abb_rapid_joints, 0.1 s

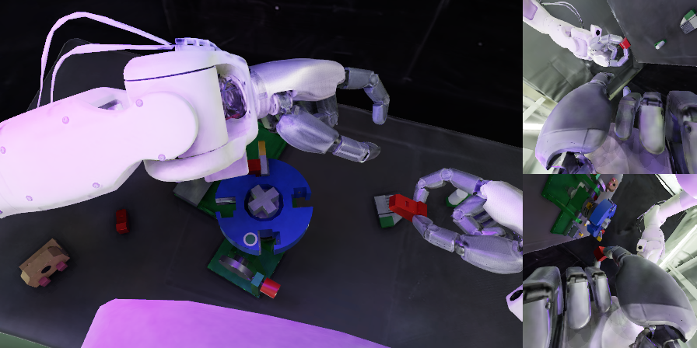R joints 103 -83 -20 118 -52 3 1, 401 -143 279, -3 87 -48, -99 5 16, 14, tips -41 -82 196, -38 -103 196, -21 -75 99, -2 -79 92, 15 -87 82. L joints 80 -42 23 109 -50 10 -39, 442 -60 365, -14 -79 -60, 98 -4 -18, 35, tips -48 75 198, -46 119 199, -20 75 102, 0 77 96, 19 83 84. Camera 187 3 796, 38 9 -92, 24 -97 0
T_ROB_R: MoveAbsJ [102.6,-82.5,-19.8,118.1,-51.6,2.6,1.2], vmax, fine, tool0;
T_ROB_R: g_MoveTo 14.3;
T_ROB_R: Set_thumb [-41.1,-82.1,195.6];
T_ROB_R: Set_index [-38.3,-103.0,196.1];
T_ROB_R: Set_middle [-21.0,-75.3,98.9];
T_ROB_R: Set_ring [-2.2,-78.8,92.5];
T_ROB_R: Set_little [14.8,-87.0,81.6];
T_ROB_L: MoveAbsJ [80.3,-41.7,23.3,109.3,-49.7,10.0,-39.2], vmax, fine, tool0;
T_ROB_L: g_MoveTo 35.3;
T_ROB_L: Set_thumb [-48.1,75.1,198.2];
T_ROB_L: Set_index [-46.3,119.4,199.1];
T_ROB_L: Set_middle [-19.7,74.7,102.0];
T_ROB_L: Set_ring [0.4,76.5,95.6];
T_ROB_L: Set_little [18.7,83.1,84.4];

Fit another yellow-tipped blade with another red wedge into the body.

T_ROB_R: MoveAbsJ [103.3,-82.0,-18.9,118.3,-48.8,2.0,-0.5], vmax, fine, tool0;
T_ROB_R: g_MoveTo 0.0;
T_ROB_R: Set_index [-38.1,-102.6,195.9];
T_ROB_R: Set_little [14.7,-87.1,81.6];
T_ROB_L: MoveAbsJ [84.5,-39.5,19.9,106.9,-47.7,10.2,-39.5], vmax, fine, tool0;
T_ROB_L: g_MoveTo 37.7;
T_ROB_L: Set_thumb [-47.9,75.5,198.1];
T_ROB_L: Set_index [-46.0,118.8,199.0];
T_ROB_L: Set_middle [-19.8,74.8,101.9];
T_ROB_L: Set_ring [0.3,76.7,95.5];
